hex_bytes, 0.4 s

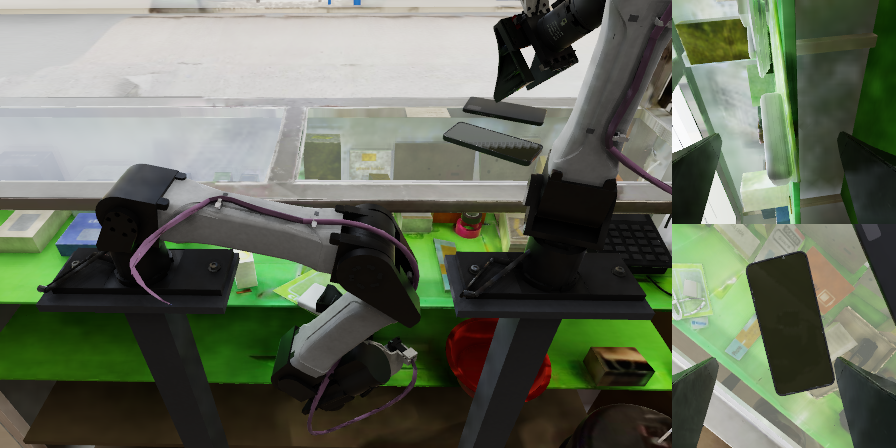R 295 296 742, -45 72 54, 78 3 62, 87. L -13 651 571, 22 12 97, -5 99 -11, 87. Camera 661, -1 62 78, 100 1 0

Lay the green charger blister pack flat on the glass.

8008008008008008000008047FE7F7800800800000
